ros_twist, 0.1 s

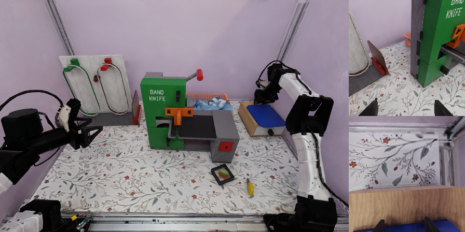R 592 -464 104, 47 0 -89, 4 -100 2, 44. L 252 292 252, 76 -59 -26, -62 -79 -1, 66. Camera -174 6 647, 77 1 -64, 0 -100 -1

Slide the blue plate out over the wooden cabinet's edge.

right_twist: {linear: {x: 0.000, y: -0.004, z: 0.001}, angular: {x: 0.00, y: 0.00, z: 0.00}}
right_gripper: {position: 0.044}
left_twist: {linear: {x: 0.000, y: 0.000, z: 0.000}, angular: {x: 0.00, y: 0.00, z: 0.00}}
left_gripper: {position: 0.066}
